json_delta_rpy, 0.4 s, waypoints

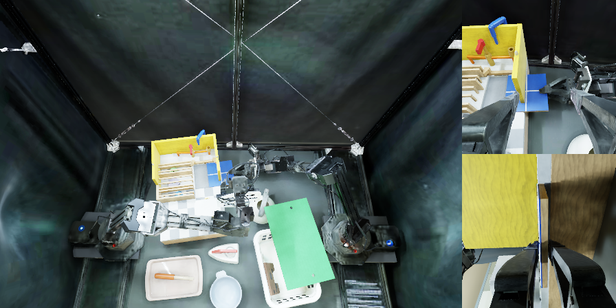R 262 15 86, -15 99 0, 0 0 -100, 8. L 161 1 262, 90 14 -42, 16 -99 0, 59. Camera -218 11 1244, 44 0 -90, 2 -100 0

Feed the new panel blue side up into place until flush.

{"right": {"position": {"x": -6.4, "y": 28.1, "z": 1.7}, "rotation": {"roll": 0.1, "pitch": -0.2, "yaw": -0.1}, "grip": 0.00}, "left": {"position": {"x": 0.0, "y": 0.0, "z": 0.1}, "grip": 0.99}}
